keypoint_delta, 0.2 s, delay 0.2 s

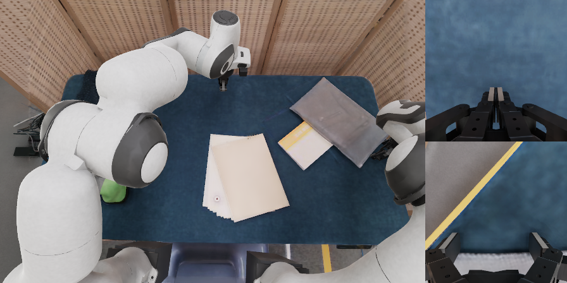R 650 849 288, -1 100 1, -75 0 -66, 74. L 35 773 532, 1 100 2, 0 2 -100, 2. Camera 858, -1 93 36, 100 1 0

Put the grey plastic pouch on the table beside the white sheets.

R495496519501500503499499492 L499501498500500503500501494
